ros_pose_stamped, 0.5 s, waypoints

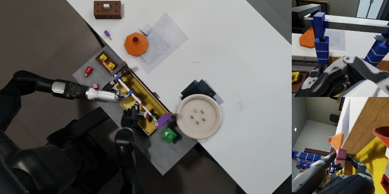R 458 29 38, 76 65 -6, 11 -22 -97, 15, tips -10 89 177, -15 127 187, -23 87 125, -40 84 125, -57 84 116. L 456 124 59, 94 7 -33, 10 -99 9, 69, tips 21 80 170, 21 167 174, 26 104 118, 46 107 114, 62 108 107. Camera 437 -63 1102, 6 8 -100, 80 -61 0
right_pose: {position: {x: 0.4582, y: 0.0291, z: 0.0383}, orientation: {x: -0.694, y: 0.222, z: -0.359, w: 0.583}}
right_gripper: {position: 0.0154}
right_thumb: {thumb_x: -0.0095, thumb_y: 0.0890, thumb_z: 0.1772}
right_index: {index_x: -0.0151, index_y: 0.1269, index_z: 0.1873}
right_middle: {middle_x: -0.0226, middle_y: 0.0869, middle_z: 0.1252}
right_ring: {ring_x: -0.0397, ring_y: 0.0839, ring_z: 0.1250}
right_little: {little_x: -0.0573, little_y: 0.0837, little_z: 0.1164}
left_pose: {position: {x: 0.4560, y: 0.1240, z: 0.0593}, orientation: {x: 0.813, y: 0.068, z: 0.578, w: 0.006}}
left_gripper: {position: 0.0692}
left_thumb: {thumb_x: 0.0210, thumb_y: 0.0802, thumb_z: 0.1705}
left_index: {index_x: 0.0210, index_y: 0.1669, index_z: 0.1741}
left_middle: {middle_x: 0.0258, middle_y: 0.1044, middle_z: 0.1181}
left_ring: {ring_x: 0.0463, ring_y: 0.1068, ring_z: 0.1138}
left_little: {little_x: 0.0617, little_y: 0.1082, little_z: 0.1073}

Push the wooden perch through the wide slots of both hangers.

right_pose: {position: {x: 0.4551, y: 0.0447, z: 0.0364}, orientation: {x: -0.697, y: 0.224, z: -0.356, w: 0.580}}
right_gripper: {position: 0.0000}
right_thumb: {thumb_x: -0.0097, thumb_y: 0.0882, thumb_z: 0.1775}
right_index: {index_x: -0.0151, index_y: 0.1268, index_z: 0.1873}
left_pose: {position: {x: 0.4558, y: 0.1237, z: 0.0594}, orientation: {x: 0.814, y: 0.070, z: 0.577, w: 0.007}}
left_gripper: {position: 0.0742}
left_thumb: {thumb_x: 0.0211, thumb_y: 0.0807, thumb_z: 0.1705}
left_index: {index_x: 0.0210, index_y: 0.1666, index_z: 0.1742}
